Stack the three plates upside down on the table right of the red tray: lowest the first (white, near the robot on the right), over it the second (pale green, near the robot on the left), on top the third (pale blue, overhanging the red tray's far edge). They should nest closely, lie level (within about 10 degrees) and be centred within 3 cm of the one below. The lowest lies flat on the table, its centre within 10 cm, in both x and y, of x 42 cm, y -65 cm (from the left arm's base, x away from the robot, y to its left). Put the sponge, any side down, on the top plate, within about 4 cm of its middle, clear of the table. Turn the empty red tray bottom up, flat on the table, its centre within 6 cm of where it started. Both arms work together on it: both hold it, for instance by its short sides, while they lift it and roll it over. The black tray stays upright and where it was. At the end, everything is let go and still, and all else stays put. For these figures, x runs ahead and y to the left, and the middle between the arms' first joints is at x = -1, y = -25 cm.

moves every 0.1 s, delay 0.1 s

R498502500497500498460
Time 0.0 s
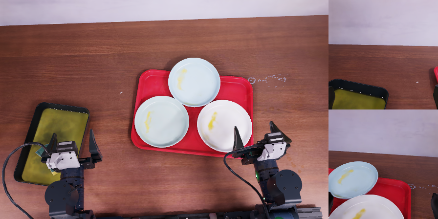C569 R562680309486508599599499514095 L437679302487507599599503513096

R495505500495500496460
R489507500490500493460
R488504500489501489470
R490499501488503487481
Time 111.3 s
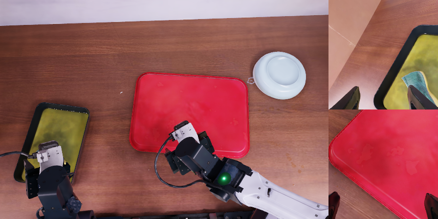C569 R509700301464575556585501553082 L411678281430538560570553548047

R477501500501499499500 L476513477499487495500
R480501500 L479513480499489495500
R479502500501499500500 L480513482499491495500
R477502499501499500500 L479512482499491494500
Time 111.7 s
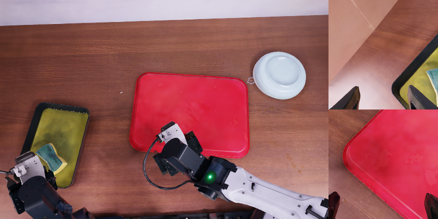C569 R502700300462575554583501556082 L403678273422540548562548562047

R480502499501499499500 L482511485499493495500
R478502498501499499500 L481509487500493495500
R475502499501498499500 L477509485501492494500
R478502499 L480510486500493494500
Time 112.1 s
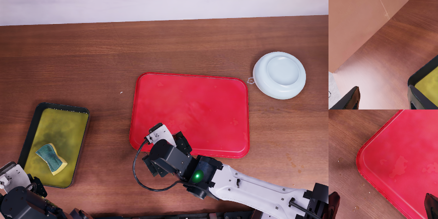C569 R493701299459575552579501561082 L395678264415541534551543574047

R478503499500498499500 L479509486501493493500
R475503498500497500500 L476505484502491494500
R478502498 L478504485501492495500
R476504495500497499500 L477501483502491495500
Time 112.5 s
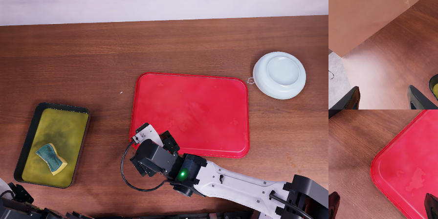C569 R484701299457575550576502564082 L386680256414546522542537583047

R473504495500496499500 L473498480503488496500
R477504495500496499500 L476499482503489496500
R475506495499495499500 L482501485503491496500
R470505494499494499500 L484500487503492497500
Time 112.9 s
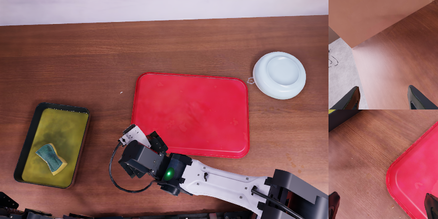C569 R475702298454575547573502568082 L380679251414549514534533588047

R464506493499493499500 L487499491502494499500
R463507492499492498500 L490503490501494498500
R464508492499492498500 L494507489500495497500
R464509492499492497500 L495505489500495498500
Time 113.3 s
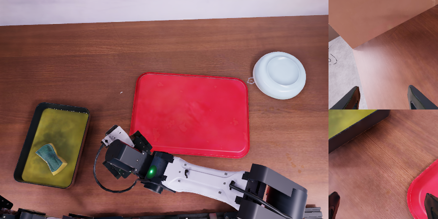C569 R463702297450575543568504573082 L378678251414549515533531589047

R465510491499492497500 L495504490499495498500
R465510490499491497500 L495505490499495498500
R465511490499491497500 L495504490499496499500
R465511490499491497500 L496502491500496500500
